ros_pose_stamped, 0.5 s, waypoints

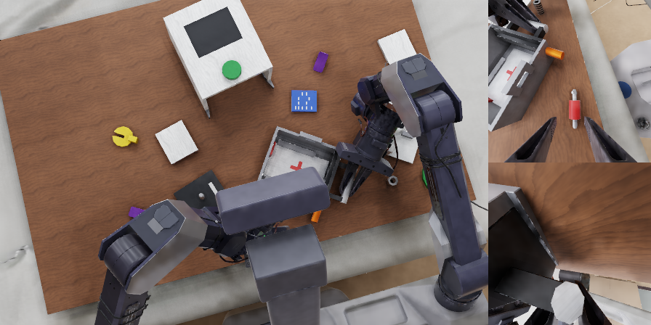R 207 -209 66, -63 60 -48, -56 -79 -25, 15. L 166 -15 83, 1 -28 -96, -98 21 -7, 37. Camera 136 39 1342, 15 -4 -99, -28 -96 0
right_pose: {position: {x: 0.2073, y: -0.2091, z: 0.0656}, orientation: {x: -0.838, y: 0.200, z: 0.440, w: 0.255}}
right_gripper: {position: 0.0149}
left_pose: {position: {x: 0.1661, y: -0.0148, z: 0.0831}, orientation: {x: 0.620, y: -0.772, z: 0.113, w: 0.084}}
left_gripper: {position: 0.0370}

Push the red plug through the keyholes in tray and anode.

right_pose: {position: {x: 0.2053, y: -0.2094, z: 0.0669}, orientation: {x: -0.838, y: 0.198, z: 0.442, w: 0.253}}
right_gripper: {position: 0.0000}
left_pose: {position: {x: 0.1640, y: -0.0175, z: 0.0655}, orientation: {x: 0.620, y: -0.774, z: 0.069, w: 0.112}}
left_gripper: {position: 0.0377}
